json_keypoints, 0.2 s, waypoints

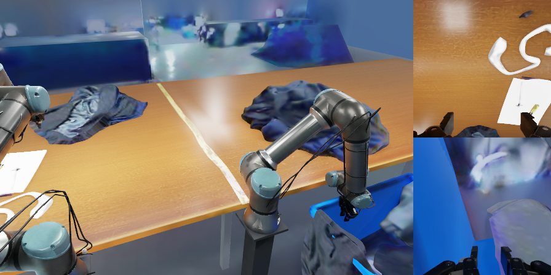R 21 -923 -181, 0 0 -100, -96 27 0, 34. L 371 436 429, 48 -1 -88, 0 100 0, 88. Camera -692 138 878, 82 -32 -48, -36 -93 0
{"right": {"points": [21.1, -923.7, -60.9, 46.9, -930.7, -180.9, -5.1, -916.0, -180.8]}, "left": {"points": [312.9, 437.1, 534.2, 370.9, 490.3, 428.8, 370.4, 382.7, 429.2]}}

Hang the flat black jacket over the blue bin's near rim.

{"right": {"points": [21.1, -923.8, -37.9, 60.0, -934.4, -158.0, -18.3, -912.4, -157.8]}}
